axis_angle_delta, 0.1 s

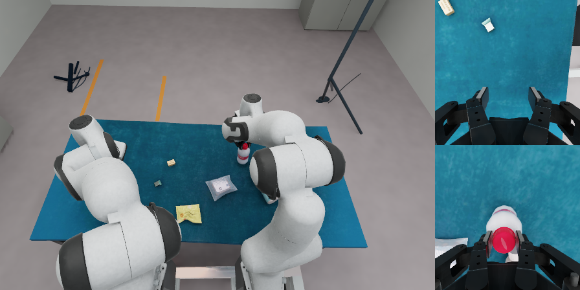R 518 -201 154, -2 -3 -100, 33 -95 2, 32. L 329 370 241, -1 0 -100, -100 5 1, 55. Camera -146 -26 1154, 56 -3 -83, -2 -100 3

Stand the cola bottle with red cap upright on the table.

right position: 1.4 0.3 -0.6; rotation: 0.80 -0.32 0.50 1.9; gripper: 0.0
left position: 0.0 0.0 0.0; rotation: 0.56 0.64 -0.53 0.1; gripper: 5.5
